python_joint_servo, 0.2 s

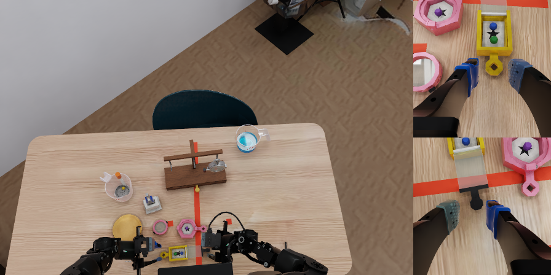R joints 20 44 -65 87 17 28 -11, 170 -37 51, 7 57 -82, 99 -15 -2, 30. L joints -26 -47 72 55 6 -35 -46, 171 137 45, 3 -79 -61, -100 -4 0, 33. Camera -29 -26 1299, 44 -2 -90, -6 -100 -1
right.servo_j([0.345, 0.768, -1.128, 1.516, 0.295, 0.482, -0.193])
right.gripper.move(0.030)
left.servo_j([-0.447, -0.812, 1.249, 0.963, 0.110, -0.613, -0.794])
left.gripper.move(0.033)

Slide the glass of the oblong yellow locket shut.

right.servo_j([0.357, 0.763, -1.137, 1.507, 0.291, 0.473, -0.185])
right.gripper.move(0.029)
left.gripper.move(0.034)
